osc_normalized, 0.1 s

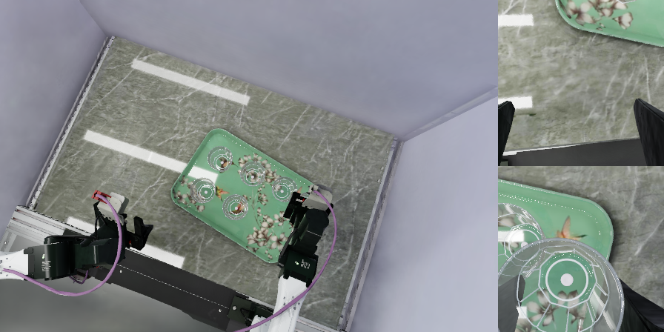R 385 -306 165, 77 3 -64, 4 -100 0, 61. L 169 129 216, 68 -14 -71, 0 -98 20, 86. Camera 281 -163 1121, 16 6 -99, 35 -94 0

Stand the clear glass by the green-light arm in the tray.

[-0.043, 0.037, 0.009, 0.003, -0.008, 0.019, 0.54, 0.000, 0.000, 0.000, 0.000, 0.000, 0.000, -1.00]
